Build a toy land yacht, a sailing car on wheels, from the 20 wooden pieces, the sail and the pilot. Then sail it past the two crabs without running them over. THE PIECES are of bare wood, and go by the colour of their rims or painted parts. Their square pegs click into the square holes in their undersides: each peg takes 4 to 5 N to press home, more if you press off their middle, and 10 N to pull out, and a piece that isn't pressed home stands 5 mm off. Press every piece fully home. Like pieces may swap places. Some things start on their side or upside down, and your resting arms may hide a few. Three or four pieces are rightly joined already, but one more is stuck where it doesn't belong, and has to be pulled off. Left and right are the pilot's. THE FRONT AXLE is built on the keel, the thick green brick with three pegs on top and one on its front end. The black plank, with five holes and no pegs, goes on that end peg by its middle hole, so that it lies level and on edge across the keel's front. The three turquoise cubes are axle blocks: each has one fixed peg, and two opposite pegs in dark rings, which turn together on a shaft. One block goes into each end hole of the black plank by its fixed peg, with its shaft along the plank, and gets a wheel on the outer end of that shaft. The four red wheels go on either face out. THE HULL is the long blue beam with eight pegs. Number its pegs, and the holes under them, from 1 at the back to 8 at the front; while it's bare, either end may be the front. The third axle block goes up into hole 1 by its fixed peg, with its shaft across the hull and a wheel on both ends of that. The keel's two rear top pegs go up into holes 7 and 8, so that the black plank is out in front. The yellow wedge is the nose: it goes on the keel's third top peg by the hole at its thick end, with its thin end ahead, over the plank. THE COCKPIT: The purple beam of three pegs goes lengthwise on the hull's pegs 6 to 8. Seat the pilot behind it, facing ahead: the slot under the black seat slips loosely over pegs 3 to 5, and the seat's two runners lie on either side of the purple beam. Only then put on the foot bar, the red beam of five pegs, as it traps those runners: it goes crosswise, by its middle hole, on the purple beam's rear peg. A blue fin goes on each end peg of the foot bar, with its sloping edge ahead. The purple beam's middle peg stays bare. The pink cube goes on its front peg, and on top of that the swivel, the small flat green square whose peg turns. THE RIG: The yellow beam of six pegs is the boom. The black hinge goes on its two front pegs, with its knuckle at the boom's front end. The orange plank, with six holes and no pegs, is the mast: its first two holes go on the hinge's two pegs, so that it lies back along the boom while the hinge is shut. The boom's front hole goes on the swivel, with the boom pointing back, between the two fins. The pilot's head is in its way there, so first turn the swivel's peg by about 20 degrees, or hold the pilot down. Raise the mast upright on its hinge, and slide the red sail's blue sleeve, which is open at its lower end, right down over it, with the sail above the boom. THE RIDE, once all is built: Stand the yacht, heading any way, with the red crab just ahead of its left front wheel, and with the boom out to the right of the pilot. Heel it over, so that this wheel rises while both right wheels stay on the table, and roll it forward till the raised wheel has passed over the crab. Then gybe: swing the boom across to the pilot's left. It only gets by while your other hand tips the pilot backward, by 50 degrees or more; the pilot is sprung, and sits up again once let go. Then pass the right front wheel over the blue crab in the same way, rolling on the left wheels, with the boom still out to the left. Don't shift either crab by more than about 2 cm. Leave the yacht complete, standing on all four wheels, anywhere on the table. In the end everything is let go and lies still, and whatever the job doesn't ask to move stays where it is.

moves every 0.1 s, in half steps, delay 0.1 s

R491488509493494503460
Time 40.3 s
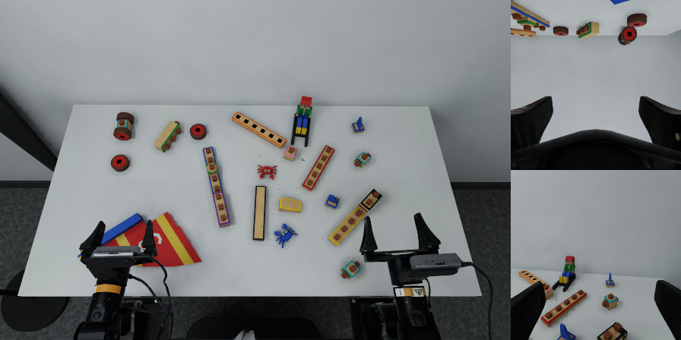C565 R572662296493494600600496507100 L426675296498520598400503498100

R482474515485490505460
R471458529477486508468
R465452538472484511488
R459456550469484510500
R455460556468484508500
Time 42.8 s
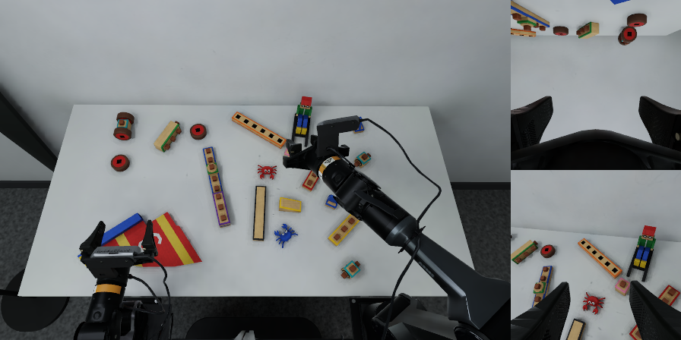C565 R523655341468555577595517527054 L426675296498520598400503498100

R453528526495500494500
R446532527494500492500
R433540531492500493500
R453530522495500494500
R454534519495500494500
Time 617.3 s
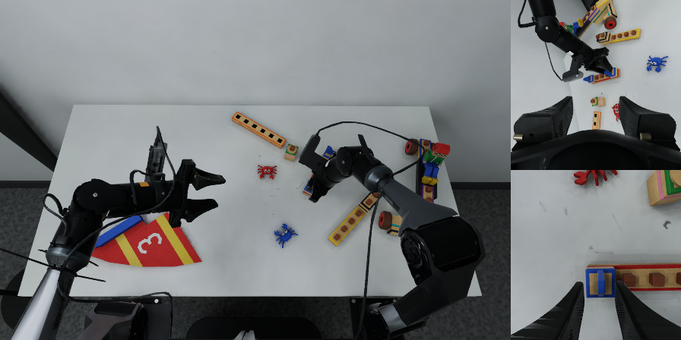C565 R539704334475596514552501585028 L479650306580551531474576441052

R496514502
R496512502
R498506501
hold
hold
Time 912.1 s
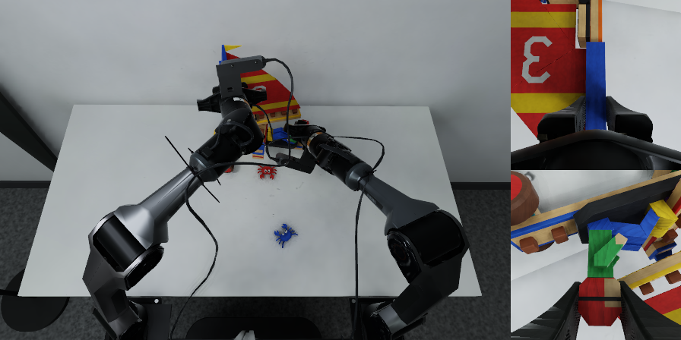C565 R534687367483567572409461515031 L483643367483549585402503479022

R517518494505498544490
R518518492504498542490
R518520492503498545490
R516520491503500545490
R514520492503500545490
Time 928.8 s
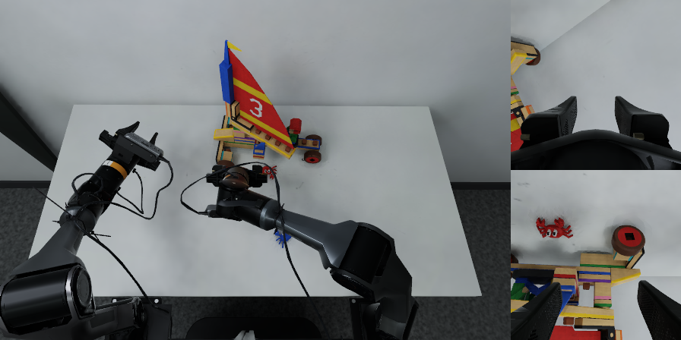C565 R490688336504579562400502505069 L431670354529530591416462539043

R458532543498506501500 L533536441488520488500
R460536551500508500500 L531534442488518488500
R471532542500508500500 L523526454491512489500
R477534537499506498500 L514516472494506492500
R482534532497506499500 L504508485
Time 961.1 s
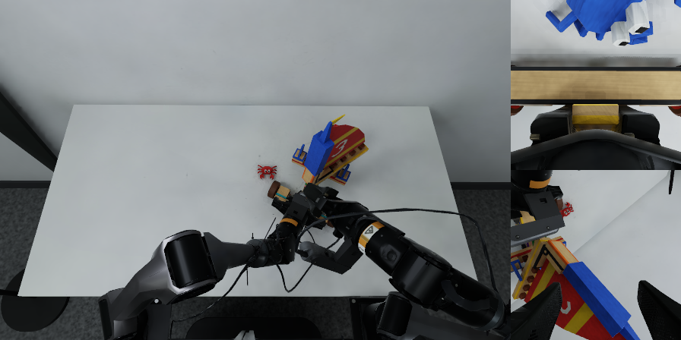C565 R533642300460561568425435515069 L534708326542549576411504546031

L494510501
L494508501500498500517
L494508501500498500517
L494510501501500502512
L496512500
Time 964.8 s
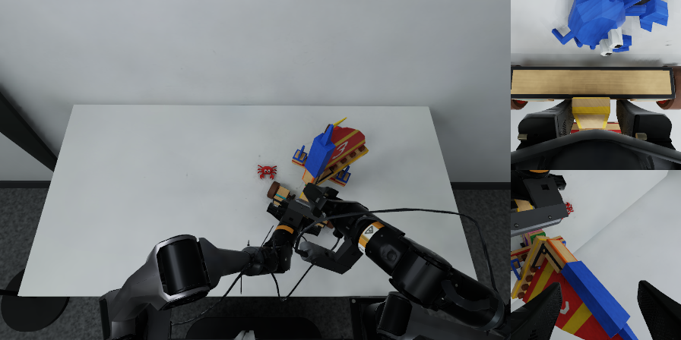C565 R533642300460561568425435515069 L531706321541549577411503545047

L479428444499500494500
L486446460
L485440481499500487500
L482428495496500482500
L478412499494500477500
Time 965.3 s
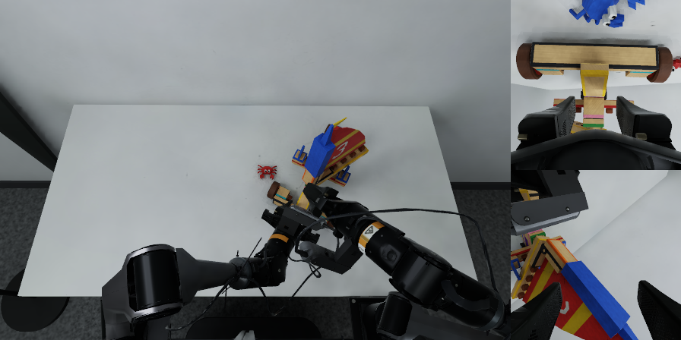C565 R533642300460561568425435515069 L527695314543547577411506545047

L488438499494502483500
R517476512506506508481 L477428502494502477500
R530454523511512515481 L465408505493502470500
R547434536516520517491 L449392519492502464500
R552420542521524517500 L441388536492500464500
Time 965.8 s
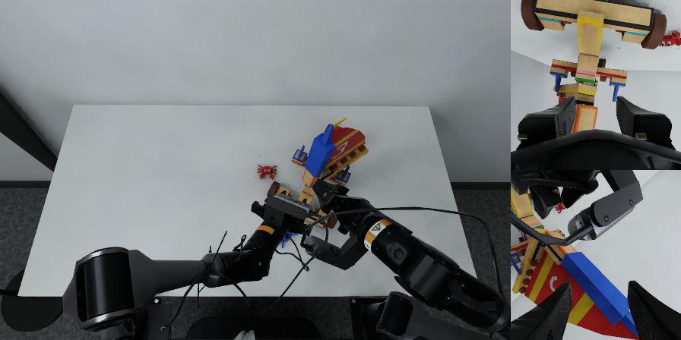C565 R536639303462558572429432517050 L521679315549541577413522544047

R518460536511516504500 L442414542493498470500
R484500527500510491500 L445434543495498478500
R461532520492504482500 L449450543494498483500
R467532515493504484500 L470466525495500489500
R468542512493502484500 L466466522495500489500
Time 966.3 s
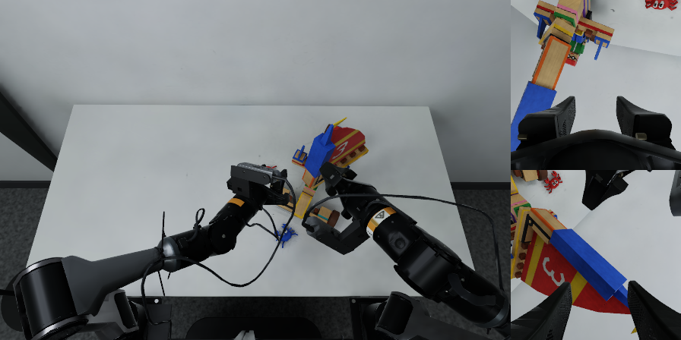C565 R537636308468555577430431520050 L508664326552535578416538539047

R462552513491502484500 L458462524497500488500
R454566514489500481500 L446454531499498487500
R467554510491500484500 L463464519498500492500
R475560512490502483500 L460464514498500492500
R474570514489502481500 L451462513498498492500
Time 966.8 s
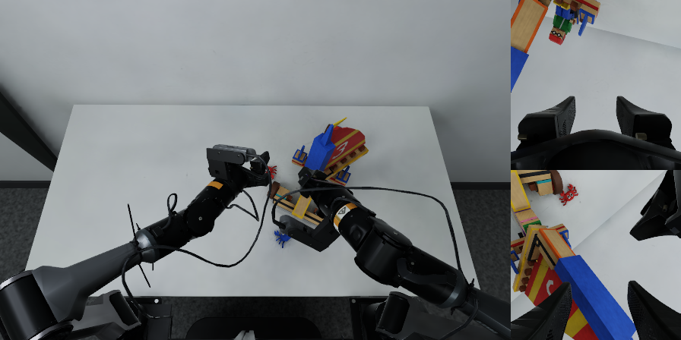C565 R530646310474564573424440525050 L498658332551533580417545535047

R473582517488502479500 L438454519499496489500
R479562512493502484500 L457466511501498493500
R485562511492504482500 L454468506499498494500
R491570513488504479500 L446466503499498494500
R494584516487506475500 L433460507498496492500
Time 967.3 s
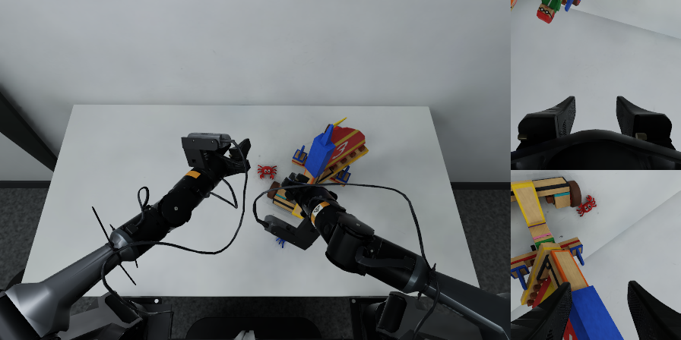C565 R526658313484571568418452531050 L487651336548530582418548531047

R498564510491504480500 L454468501499498494500
R505564511489506481500 L454470495500498496500
R510568513488508479500 L446468492500496496500
R514582516486508474500 L430464490500494496500
R511562510490506478500 L452472491
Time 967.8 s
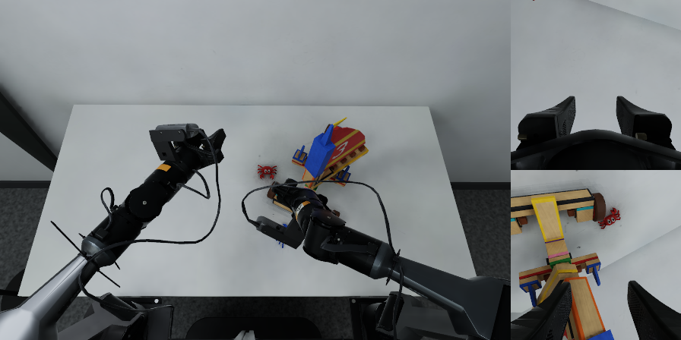C565 R526672314496578562414466537050 L473645338544528585418551526047

R519564509489508476500 L453476484497498499500
R526572508487510475500 L447476480497496499500
R533576509485512472500 L442474478498494501500
R536576508487510471500 L450476477498494501500
R536568506488510473500 L461482478498496501500
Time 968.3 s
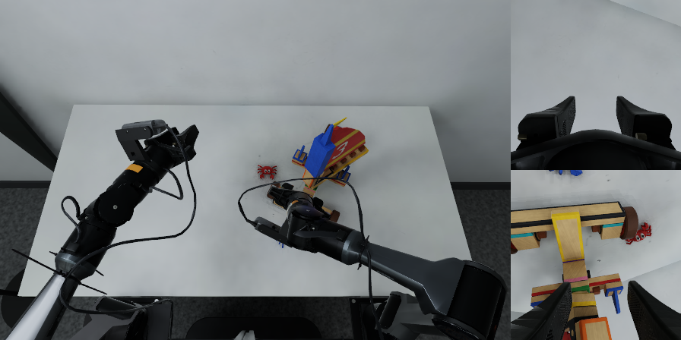C565 R528685316510583555412482543050 L460641336539529588417552520047

R537560505489510476500 L469486479498496501500
R533550505490508478500 L476486482
R530540508494506483500 L488490488
R524532509496504486500 L498492490
R522528510498502490500 L505492491
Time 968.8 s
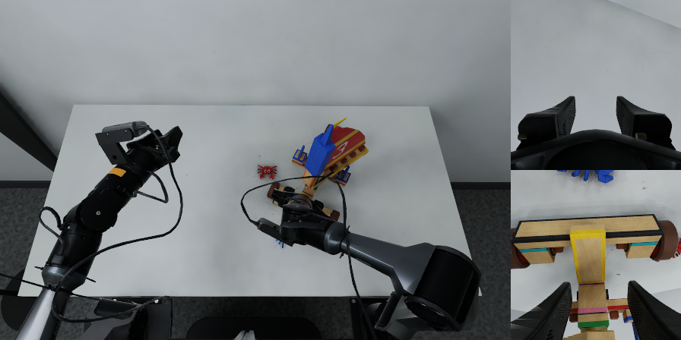C565 R532695317521585548413494548050 L453639334535530589415551516047

R515524509498502492500 L507492492
R513524509499500494500 L507492492
R510522508499500494500 L507492492
R512522508499500494500 L507492492
R511520506499500494500 L507492492
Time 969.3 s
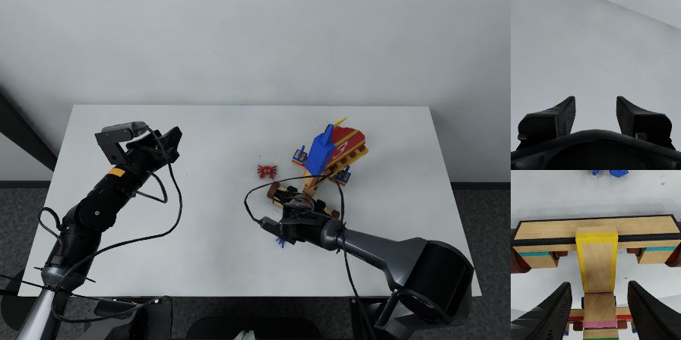C565 R534698319524585548413497549050 L453639334535530589415551516047

R509514505 L508492494
R508510503 L508492494
R505508502 L506494495
R507508501 L506494495
R507508501 L506494495
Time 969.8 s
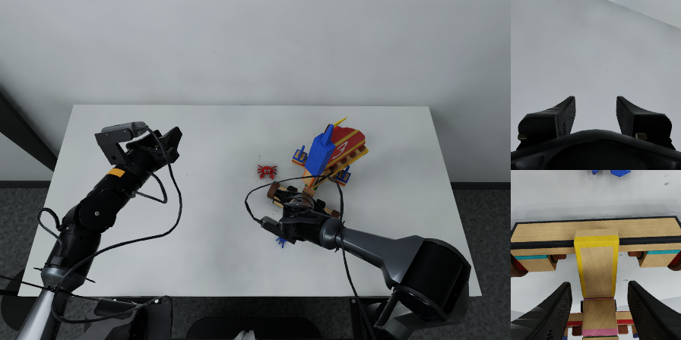C565 R535700320524585548413497549050 L453639334535530589415551516047

R507506501 L506494495
R507506501 L505494496
R507506501 L505494496
R505506502 L505494496
R504506500 L505494496
R504506500 L504494498
R504504500 L504494498
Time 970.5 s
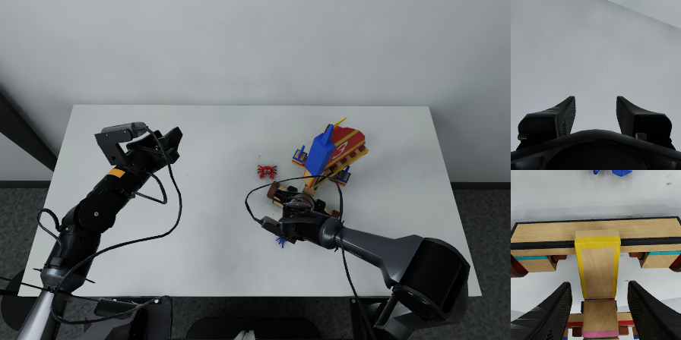C565 R535700320525584548413498549050 L454639333536530588416551517047

R504504500 L504494498
R504504500 L504496498
R504504500 L504494498
R504504500 L504494498
R504504500 L504496498
R504504500 L504494498
R504504500 L504494498
R504502500 L504496498
L504496498
L504494498
L504494498
L504496498
L504496498
L504496498
L504496498
R503516503 L504496498
R505528506503500497500 L504494498
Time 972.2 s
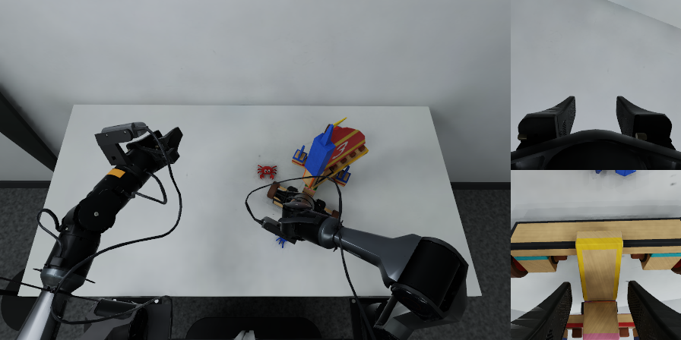C565 R535701320526584547413499549050 L454639333536530588416551517047

R503526507 L504496498
R498522510 L504496498
R497518512 L504496498
R499518512 L502496499
R499516512 L502494499
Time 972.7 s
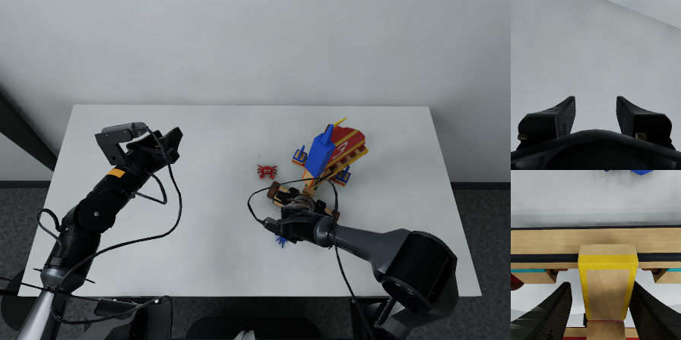C565 R537706321528583548413501550050 L454639333536530588416551517047

R498516510 L502494499
R498514510 L504496498
R495512509 L504496498
R495512509 L502494499
R494508505 L502496499
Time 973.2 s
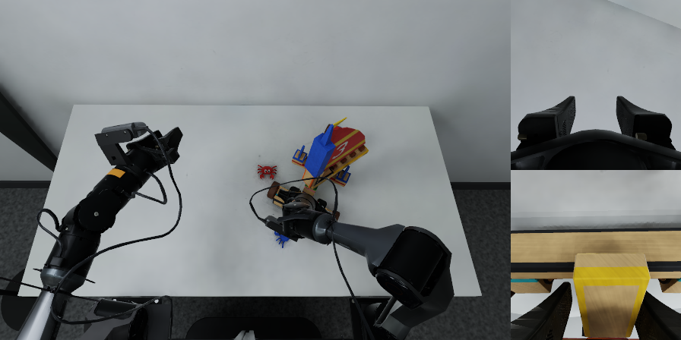C565 R538708323528583548413501550050 L454639333536530588416551517047

R495504502 L502496499
R494502501 L504496498
R494502501 L504496498
R494500501 L504494498
R494500501 L502494499
R494500501499500503467 L502496499
R494500501499500503467 L502496499
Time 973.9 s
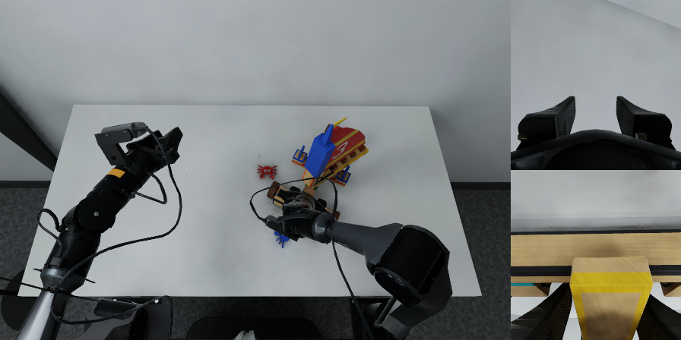C565 R538709324528583548413501550043 L454639333536530588416551517047

R494500501499498503481 L502496499
R496500500501500502487 L502494499
R496500500501500502487 L502496499
R497500499499500503487 L502496499
L504496498
L504496498
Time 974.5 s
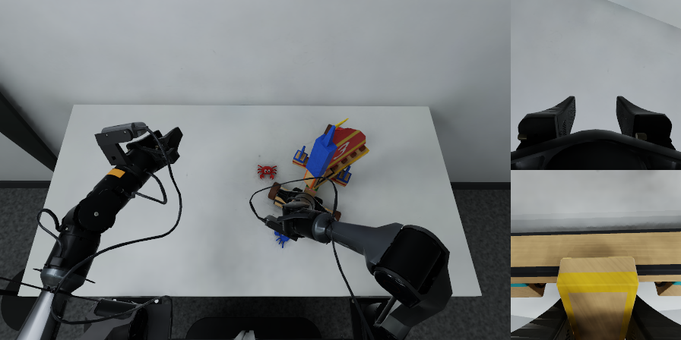C565 R538709324528583548413500549031 L454639333536530588416551517047

R496500500 L504496498
L504496498
L504496498
L502494499
L502496499
L502496499
L502496499
L502496499
L502496499
L504496498
L504496498
L502496499
L502496499
L502496499
L504496498
L504496498
L504496498
L502496499
L502496499
L501496497
L502496499
L502496499
L502496499
R496490506501498502490 L502496499
R493482510500498504490 L504496498
R496472511499496507490 L504496498
R500462509499492507490 L504496498
R520466500500482504490 L502496499
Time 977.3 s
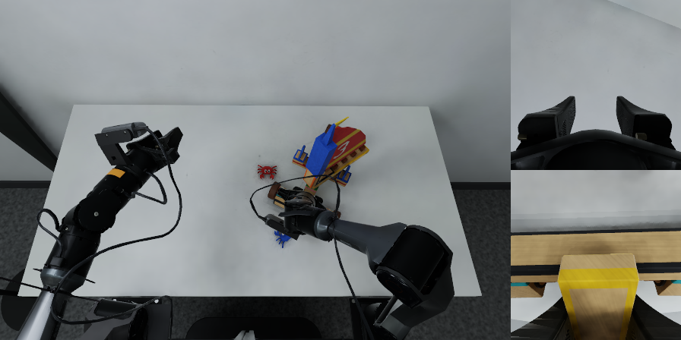C565 R538708324525585546413499549031 L454639333536530588416551517047

R537474490501472502490 L502496499
R533482491504474498490 L502496499
R534488493507476497490 L504496498
R531492497508476498490 L504496498
R531492497508478498490 L504496498
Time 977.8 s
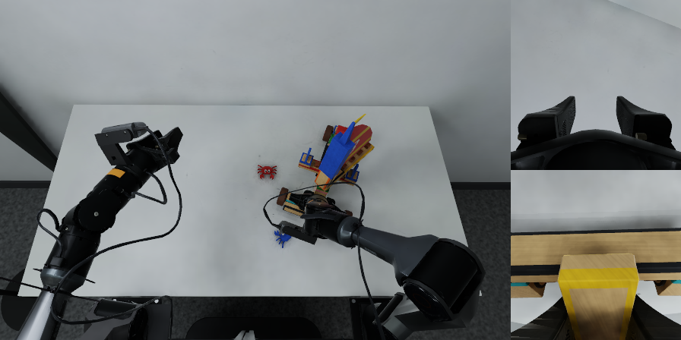C565 R545707321518587547407499538031 L454639333536530588416551517047

R522498499509484496490 L504496498
R511504499508490494490 L504496498
R503506501507496497490 L502496499
R501506502505498498490 L502496499
R502508499 L501496497
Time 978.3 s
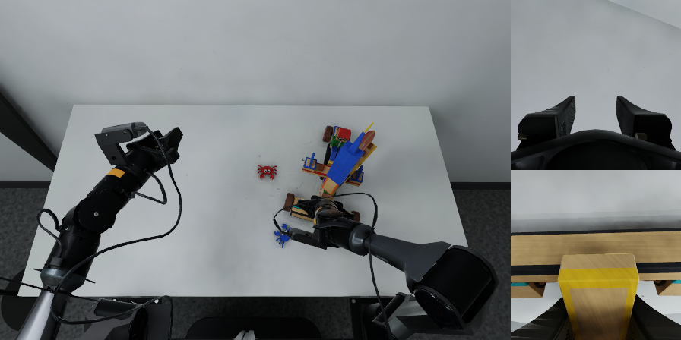C565 R549708319515585550405498531031 L454639333536530588416551517047

R503512497 L502496499
R505514496502500495490 L502496499
R503512497 L502496499
R503510497 L504496498
R503510497 L504496498
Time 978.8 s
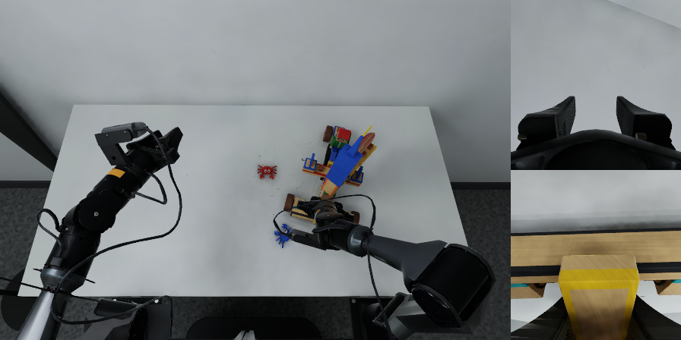C565 R549709319516584552405499531031 L454639333536530588416551517047

R502510495 L504496498
R502510495 L502496499
R502510495 L502496499
R502510495 L502496499
R503510497 L502496499
